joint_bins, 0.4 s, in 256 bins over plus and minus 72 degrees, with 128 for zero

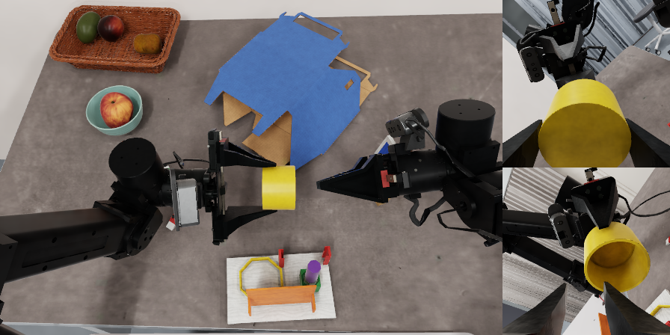R joints 13 79 42 10 -82 33, 245 -77 230, -9 99 -7, 49 -1 -87, 28. L joints -26 95 36 60 66 46, 258 4 200, -3 -100 0, -70 2 -71, 64. Camera -1 1 710, 50 5 -87, 0 -100 -5

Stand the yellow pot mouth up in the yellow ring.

136 131 125 148 135 142 76 128 128 128 128 128 128 151
